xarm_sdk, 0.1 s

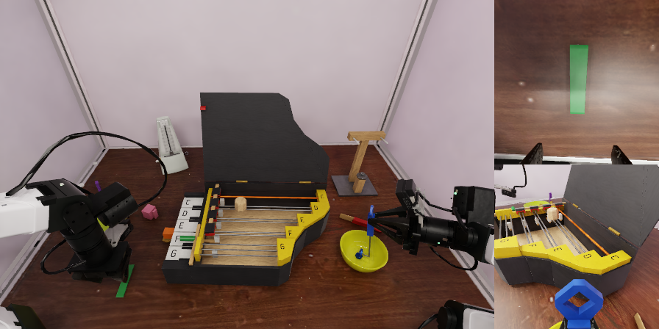R 227 -303 153, 48 85 -23, 87 -49 1, 14. L 144 293 70, 0 0 -100, 1 -100 0, 54. Camera -163 -8 630, 78 -1 -62, -2 -100 -1
right.set_servo_cartesian([227.0, -302.8, 153.0, 176.7, -76.7, 64.0])
right.set_gripper_position(123)
left.set_servo_cartesian([143.6, 293.4, 70.0, -179.9, 0.0, 0.4])
left.set_gripper_position(488)

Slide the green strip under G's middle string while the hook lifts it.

right.set_servo_cartesian([224.1, -301.2, 157.4, 180.2, -77.5, 62.0])
right.set_gripper_position(0)
left.set_servo_cartesian([143.8, 293.3, 70.1, -180.0, -0.1, 0.4])
left.set_gripper_position(490)
